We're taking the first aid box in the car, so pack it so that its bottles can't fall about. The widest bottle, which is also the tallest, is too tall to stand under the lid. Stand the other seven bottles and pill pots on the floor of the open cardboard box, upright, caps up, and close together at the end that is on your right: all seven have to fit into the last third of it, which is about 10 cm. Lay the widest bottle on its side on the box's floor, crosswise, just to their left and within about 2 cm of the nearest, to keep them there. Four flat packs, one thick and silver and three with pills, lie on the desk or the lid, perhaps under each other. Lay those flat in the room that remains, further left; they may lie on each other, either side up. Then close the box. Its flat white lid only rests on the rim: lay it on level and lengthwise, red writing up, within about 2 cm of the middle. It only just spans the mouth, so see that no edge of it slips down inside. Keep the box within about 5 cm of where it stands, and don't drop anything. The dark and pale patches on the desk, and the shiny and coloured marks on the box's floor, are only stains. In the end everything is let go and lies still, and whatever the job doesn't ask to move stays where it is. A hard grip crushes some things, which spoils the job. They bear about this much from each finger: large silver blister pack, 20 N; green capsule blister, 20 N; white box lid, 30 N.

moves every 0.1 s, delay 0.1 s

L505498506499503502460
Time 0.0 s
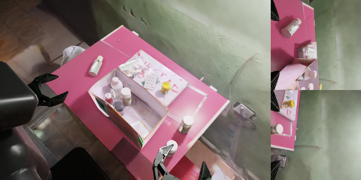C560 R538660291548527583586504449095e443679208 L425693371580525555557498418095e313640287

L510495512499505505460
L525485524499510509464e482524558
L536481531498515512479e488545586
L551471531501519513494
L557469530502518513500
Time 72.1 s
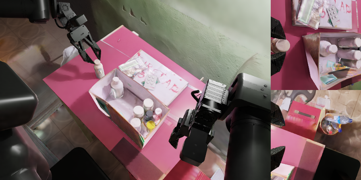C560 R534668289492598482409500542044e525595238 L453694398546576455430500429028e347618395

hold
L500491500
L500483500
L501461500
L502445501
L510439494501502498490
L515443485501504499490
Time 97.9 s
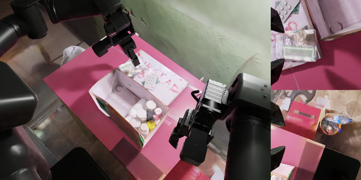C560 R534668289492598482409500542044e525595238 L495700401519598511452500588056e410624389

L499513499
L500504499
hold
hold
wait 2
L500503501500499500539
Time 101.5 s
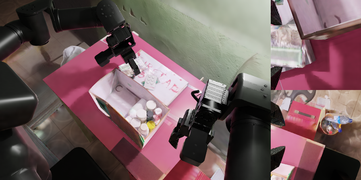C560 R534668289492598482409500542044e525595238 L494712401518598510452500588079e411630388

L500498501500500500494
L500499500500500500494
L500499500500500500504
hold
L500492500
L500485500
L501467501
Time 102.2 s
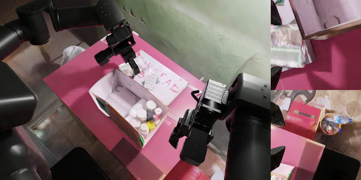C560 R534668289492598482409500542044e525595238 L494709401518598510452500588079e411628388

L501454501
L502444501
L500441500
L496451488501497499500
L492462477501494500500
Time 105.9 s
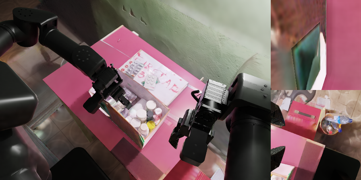C560 R534668289492598482409500542044e525595238 L480720360515598514428500570079e399636392

hold
hold
hold
L500500500500500500514
L500500500500500500506
hold
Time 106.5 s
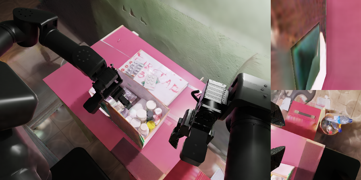C560 R534668289492598482409500542044e525595238 L480720360515598515428500570085e399636392

hold
hold
hold
L500492500
L500484500
L501466501
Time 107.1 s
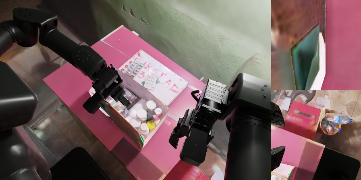C560 R534668289492598482409500542044e525595238 L480718359514598514428500570085e398635392

L501452503
L506444510
L508443517501499499500
L512450532501496499500
L516458543501495499500
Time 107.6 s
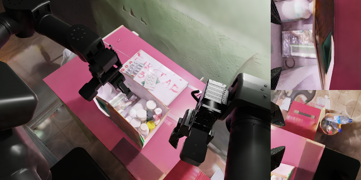C560 R534668289492598482409500542044e525595238 L482694364514598514427500569085e398626394

L517475550501493499500
L517487550501493499500
L515511547500493500500
L515527544500494500500
L511538539500494501500
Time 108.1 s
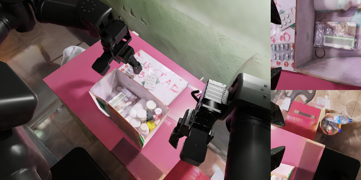C560 R534668289492598482409500542044e525595238 L491692389513598516420501561085e401622394

L509539535500494501500
L506529525500496501500
L503520517500497501500
L502509508
L499503502
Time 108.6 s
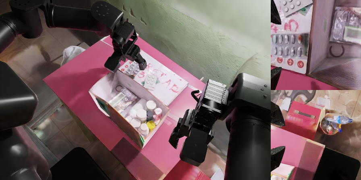C560 R534668289492598482409500542044e525595238 L495705400512598517417500555085e406625391

hold
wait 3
L500503501500501500494
L500506501500501500494
L500506501500500500494
L501506500500501500500
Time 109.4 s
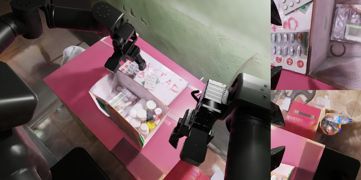C560 R534668289492598482409500542044e525595238 L495707400512598517417500556079e406626391

L501507500
L500507500
L500508500500501501500
L500508501
L500507500
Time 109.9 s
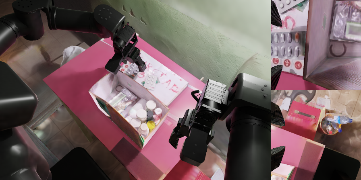C560 R534668289492598482409500542044e525595238 L495710400512598517418500557078e407627391

L500507500
L500508500
L500506500
L500505500
L501504500
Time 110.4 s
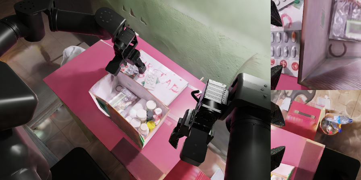C560 R534668289492598482409500542044e525595238 L495713400512598517418500557078e408628390

L500505500
L500505499
L500505499
L500506500
L500500500
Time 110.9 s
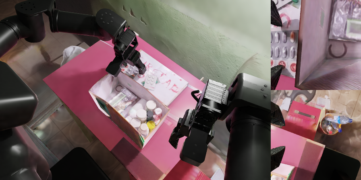C560 R534668289492598482409500542044e525595238 L496714400512598517418500557079e408629390

L500500500
L500500500
hold
L499499499500500500494
L499498499500501500494
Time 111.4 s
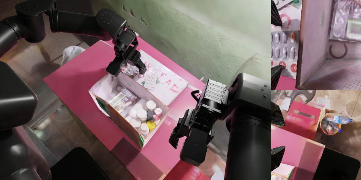C560 R534668289492598482409500542044e525595238 L496714400512598517418500557079e408629390

L499496499500501500489
L499495498500500499489
L500496498500500499489
L500497499500500500489
L500498500500500500489
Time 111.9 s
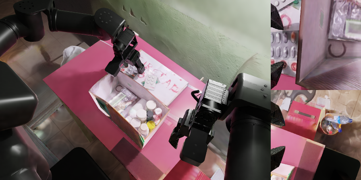C560 R534668289492598482409500542044e525595238 L495712400512598518418500558064e407628390

L501499499499500500489
L501500499499500500489
L500501499500500500489
L500500499500500500494
L500501499500501500494
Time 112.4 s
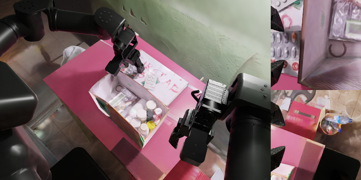C560 R534668289492598482409500542044e525595238 L495712400512598517418500558060e407628390

L500501500500500500494
L500501500500500500504
hold
L500491500
L500481500
L500459500
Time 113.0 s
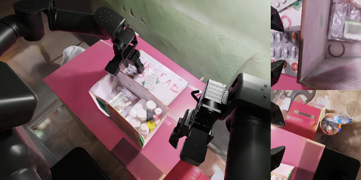C560 R534668289492598482409500542044e525595238 L495710399511598517419499558060e406626391

L501441501
L500437490501502498500
L495441479501503498500
L489455461500505499500
L484465450500506499500
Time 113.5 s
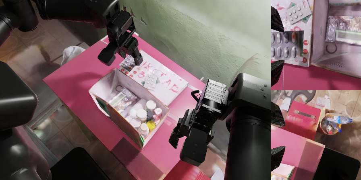C560 R534668289492598482409500542044e525595238 L491684390512598516420500560060e402619394

L481482441501508499500
L480493439501508499500
L481510447500507499500
L484522456500505499500
L489525474
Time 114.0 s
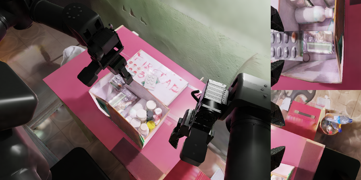C560 R534668289492598482409500542044e525595238 L482684363515598516427500569060e398619395

L495521487
L499510497e501497500
L499503498e501493500
L501497501
L501497500
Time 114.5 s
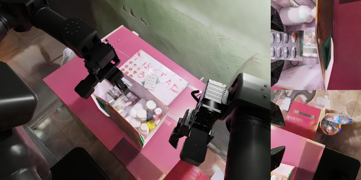C560 R534668289492598482409500542044e525595238 L480690360514598515428500569060e398621395

L501498500
L501498500
L501498500
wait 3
L500505500
L500510500
L500525500
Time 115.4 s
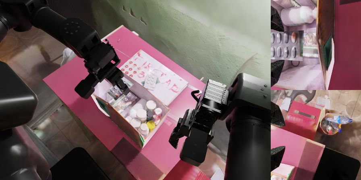C560 R534668289492598482409500542044e525595238 L481690360515598515428501569060e398621395

L499537500
L497545499
L497546499
L497542500
L496536500
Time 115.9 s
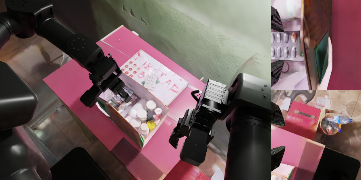C560 R534668289492598482409500542044e525595238 L481710360516598515428501570060e399628394

L497524500
L497515500
L499507500
L499504500
L500502500
